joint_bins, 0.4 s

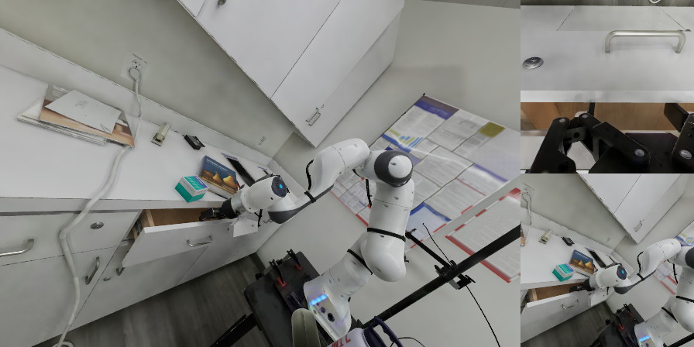R joints 13 30 21 -127 -81 156 106, 478 329 -62, 41 -3 -91, 4 100 -1, 88. Camera 156 789 374, 49 -83 -26, -59 -54 61

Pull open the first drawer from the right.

126 117 138 109 151 130 117 255
